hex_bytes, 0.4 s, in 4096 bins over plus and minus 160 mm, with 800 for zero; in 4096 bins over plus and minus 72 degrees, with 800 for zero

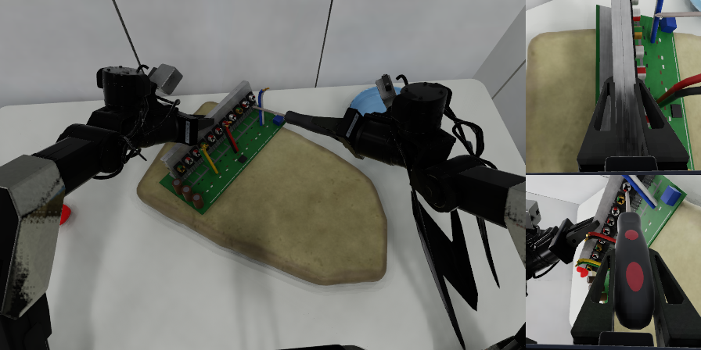R 99 491 368, -74 36 57, 51 85 13, 26. L -110 539 415, 66 52 54, 74 -34 -57, 16. Camera 646, 0 88 48, 100 0 0

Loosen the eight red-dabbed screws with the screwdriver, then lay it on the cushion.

7F97F380480F7FFD2CFFF800800800800800800FFF
